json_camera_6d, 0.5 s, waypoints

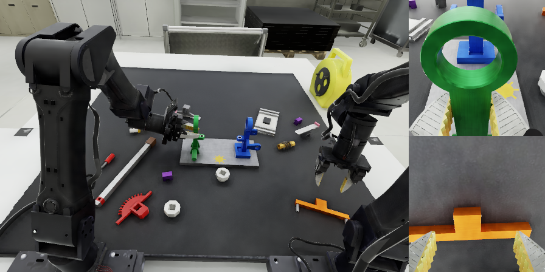R 334 128 572, -8 88 47, 94 23 -26, 52. L -30 -12 672, 96 22 20, 0 66 -75, 22. Camera 522, 4 -76 -65
{"right": {"position": [0.334, 0.128, 0.572], "rotation": [0.333, -0.417, 0.846, 0.939, 0.227, -0.258], "gripper": 0.052}, "left": {"position": [-0.030, -0.012, 0.672], "rotation": [0.295, -0.717, -0.631, 0.001, 0.661, -0.751], "gripper": 0.022}}

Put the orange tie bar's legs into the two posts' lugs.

{"right": {"position": [0.324, 0.141, 0.566], "rotation": [0.312, -0.393, 0.865, 0.944, 0.230, -0.236], "gripper": 0.052}, "left": {"position": [-0.030, -0.012, 0.671], "rotation": [0.293, -0.721, -0.628, 0.007, 0.659, -0.752], "gripper": 0.020}}
